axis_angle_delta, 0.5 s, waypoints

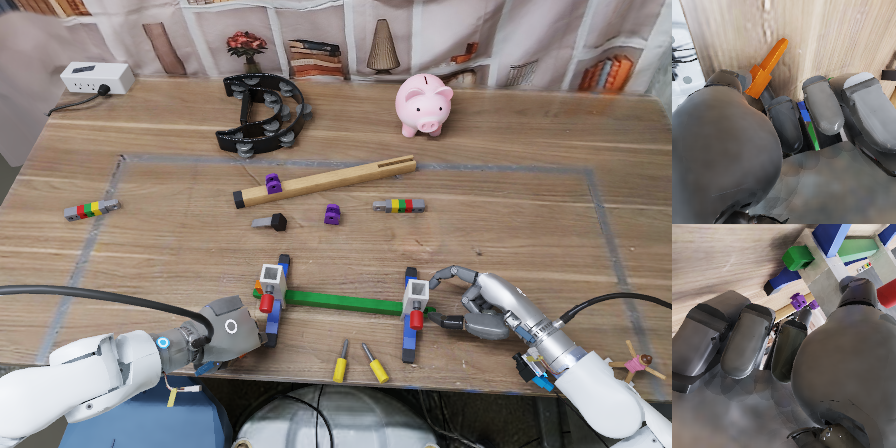R 414 -159 68, 7 86 -51, -100 8 0, 41, tips -41 -139 235, -39 -191 235, -9 -140 134, 11 -142 126, 27 -153 114. L 340 169 10, 17 18 -97, 73 -68 0, 13, tips -36 157 224, -37 178 225, -13 148 138, 9 151 137, 24 157 119. Camera 111 -3 786, 53 2 -85, 3 -100 0

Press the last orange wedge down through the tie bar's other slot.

right gripper: 4.4; thumb: 0.0 0.0 0.0; index: 0.0 0.0 0.0; little: 0.0 0.0 0.0
left position: 0.1 0.0 4.1; rotation: 0.55 -0.76 -0.34 0.1; gripper: 0.0
